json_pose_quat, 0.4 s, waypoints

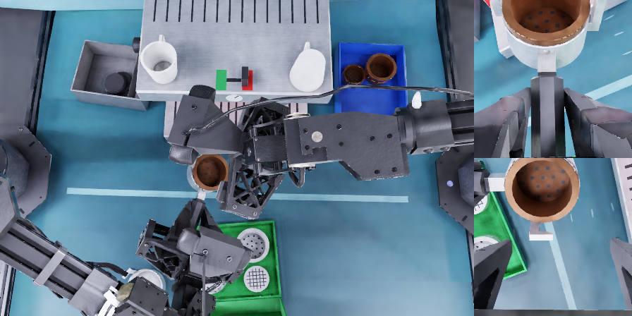R -13 7 200, 14 32 -94, 96 -27 5, 67. L -73 71 136, 86 -3 -51, -25 -90 -36, 20. Camera -173 -2 801, 27 1 -96, 2 -100 -1
{"right": {"position": [-0.013, 0.007, 0.200], "rotation": [0.088, -0.781, -0.599, -0.155], "gripper": 0.067}, "left": {"position": [-0.073, 0.071, 0.136], "rotation": [0.099, -0.845, 0.203, -0.485], "gripper": 0.020}}

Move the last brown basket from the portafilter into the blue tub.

{"right": {"position": [-0.019, 0.030, 0.200], "rotation": [0.096, -0.785, -0.598, -0.131]}, "left": {"position": [-0.074, 0.067, 0.143], "rotation": [0.084, -0.847, 0.200, -0.485], "gripper": 0.000}}
